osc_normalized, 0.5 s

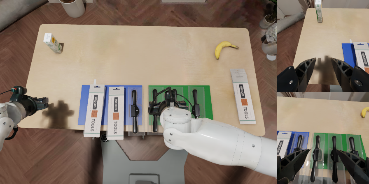R 468 -58 134, 51 4 -86, 10 -100 1, 79. L 450 470 140, 50 3 -86, 6 -100 0, 42. Camera 293 32 854, 29 3 -96, 7 -100 -1

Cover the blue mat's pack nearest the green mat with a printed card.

[0.070, -0.358, -0.073, 0.000, 0.000, -0.002, -1.00, 0.000, 0.000, 0.000, 0.000, 0.000, 0.000, -0.07]
